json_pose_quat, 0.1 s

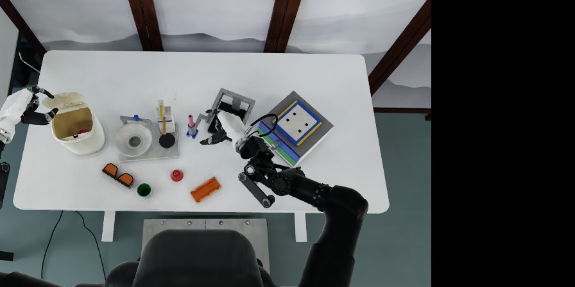R 501 -19 153, 12 93 -34, 99 -13 1, 90, tips -54 103 180, -55 208 187, -61 125 142, -81 131 131, -100 135 121. L 518 397 279, 42 -76 -50, 91 31 29, 29, tips 44 109 194, 51 167 207, 49 121 147, 71 121 140, 92 120 134. Camera 59 -41 1165, 36 -1 -93, 0 -100 1
{"right": {"position": [0.501, -0.019, 0.153], "rotation": [0.374, -0.613, -0.545, -0.434], "gripper": 0.090, "thumb": [-0.054, 0.103, 0.180], "index": [-0.055, 0.208, 0.187], "middle": [-0.061, 0.125, 0.142], "ring": [-0.081, 0.131, 0.131], "little": [-0.100, 0.135, 0.121]}, "left": {"position": [0.518, 0.397, 0.279], "rotation": [0.469, 0.561, 0.659, -0.178], "gripper": 0.029, "thumb": [0.044, 0.109, 0.194], "index": [0.051, 0.167, 0.207], "middle": [0.049, 0.121, 0.147], "ring": [0.071, 0.121, 0.140], "little": [0.092, 0.120, 0.134]}}

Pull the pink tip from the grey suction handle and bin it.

{"right": {"position": [0.500, -0.014, 0.149], "rotation": [0.377, -0.614, -0.539, -0.436]}, "left": {"gripper": 0.035, "thumb": [0.044, 0.110, 0.194]}}
